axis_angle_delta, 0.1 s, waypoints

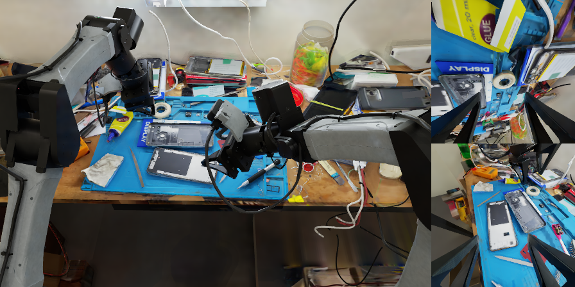R 350 -1 94, 29 76 -58, 93 -36 -1, 79. L 524 160 70, 21 -23 -95, 98 11 19, 71. Camera -123 -5 703, 62 0 -78, 0 -100 -1

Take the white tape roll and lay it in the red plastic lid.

right position: 0.0 0.0 0.0; rotation: -0.76 -0.19 -0.62 0.5; gripper: 8.0
left position: 0.0 0.0 -0.4; rotation: 0.57 -0.28 -0.77 10.8; gripper: 7.3
